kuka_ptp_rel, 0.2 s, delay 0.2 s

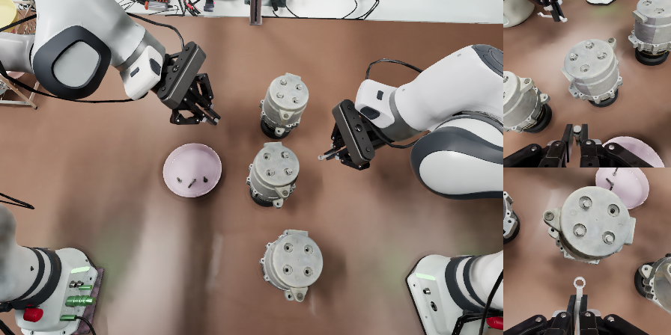R joints 62 -26 -16 -157 14 149 -78, 280 -179 230, 2 37 -93, 93 33 15, 7. L joints 65 35 -109 -140 2 147 76, 345 108 277, -14 -58 -80, -89 44 -16, 13. Camera -2 20 838, 37 -1 -93, 2 -100 2

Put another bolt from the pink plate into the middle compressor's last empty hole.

R: GRIP(0.0)
L: PTP_REL {A1 -7.85, A2 4.89, A3 5.12, A4 1.69, A5 -1.37, A6 3.98, A7 -0.05}
L: GRIP(0.0)
